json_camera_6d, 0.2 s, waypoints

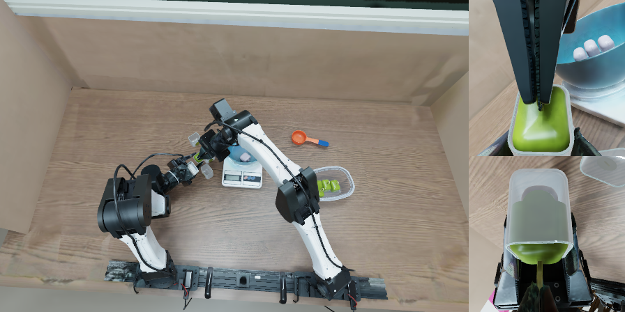R -115 3 862, -69 43 59, 59 80 11, 3. L -134 11 908, 68 -58 45, 59 79 13, 34. Camera 928, 0 -46 -89
{"right": {"position": [-0.115, 0.003, 0.862], "rotation": [0.418, -0.425, 0.803, 0.595, 0.796, 0.112], "gripper": 0.003}, "left": {"position": [-0.134, 0.011, 0.908], "rotation": [0.435, -0.179, -0.883, 0.593, 0.794, 0.131], "gripper": 0.034}}

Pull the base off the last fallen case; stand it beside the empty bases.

{"right": {"position": [-0.120, -0.002, 0.833], "rotation": [0.375, -0.442, 0.815, 0.586, 0.794, 0.161], "gripper": 0.000}, "left": {"position": [-0.144, 0.015, 0.920], "rotation": [0.448, -0.227, -0.865, 0.623, 0.773, 0.120], "gripper": 0.000}}
